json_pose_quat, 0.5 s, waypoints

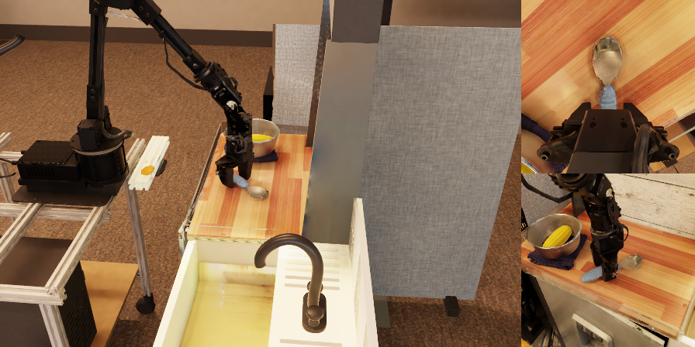R 261 16 18, 1 0 -100, -61 -79 0, 39. Camera 387 -852 575, -7 84 -53, 100 9 0
{"arm": {"position": [0.261, 0.016, 0.018], "rotation": [0.001, -0.947, 0.322, -0.003], "gripper": 0.039}}

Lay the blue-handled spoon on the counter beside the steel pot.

{"arm": {"position": [0.256, 0.018, 0.052], "rotation": [0.000, -0.947, 0.322, 0.000], "gripper": 0.040}}
